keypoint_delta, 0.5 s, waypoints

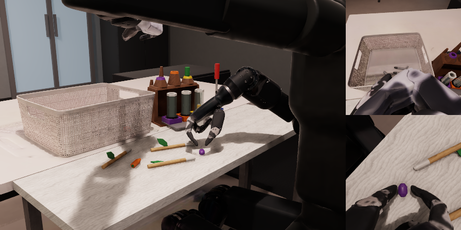R 77 325 842, -3 85 -52, -100 0 5, 19, tips 7 97 169, 8 140 179, -12 101 122, -23 102 122, -37 101 124. L -101 52 903, -51 59 62, 77 0 64, 38, tips 29 104 164, 31 166 168, 30 111 106, 50 114 101, 65 118 97. Camera 357, 0 28 96, 100 0 0

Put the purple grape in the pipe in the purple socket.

R502525502515502500485501500t500498501i500504501 L500500500500500500500500500t500501500i500499500
